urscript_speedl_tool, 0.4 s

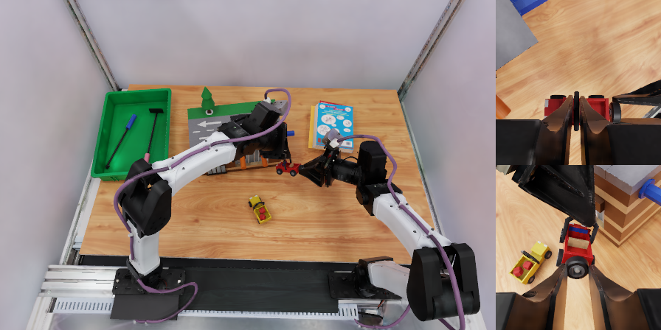R 162 786 451, -85 26 47, 51 14 85, 23. L 113 783 499, 61 67 41, 79 -48 -39, 5. Camera 960, 0 86 51, 100 0 0

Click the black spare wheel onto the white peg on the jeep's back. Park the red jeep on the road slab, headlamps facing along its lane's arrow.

speedl(in_tool([0.000, -0.001, 0.001, 0.00, 0.00, 0.00]), a=5) # right
rq_move(253) # right
speedl(in_tool([-0.002, 0.004, 0.002, -0.03, -0.01, 0.01]), a=5) # left
rq_move(255) # left
